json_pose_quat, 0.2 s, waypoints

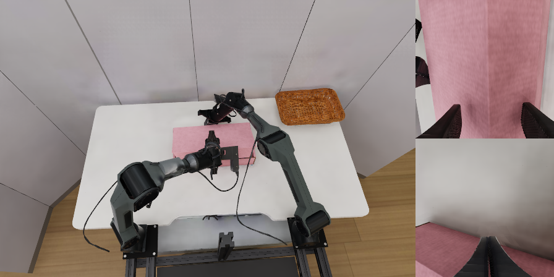R 484 25 54, 5 54 -84, 5 -84 -53, 0. L 304 1 133, 52 -6 -85, -85 -2 -52, 53. Camera -147 23 1051, 48 0 -88, -4 -100 -2
{"right": {"position": [0.484, 0.025, 0.054], "rotation": [0.278, -0.960, -0.015, -0.033], "gripper": 0.000}, "left": {"position": [0.304, 0.001, 0.133], "rotation": [0.169, -0.683, 0.678, -0.212], "gripper": 0.053}}

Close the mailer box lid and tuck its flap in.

{"right": {"position": [0.464, 0.042, 0.046], "rotation": [0.283, -0.959, -0.024, -0.010]}, "left": {"position": [0.319, 0.001, 0.139], "rotation": [0.187, -0.677, 0.672, -0.236], "gripper": 0.052}}
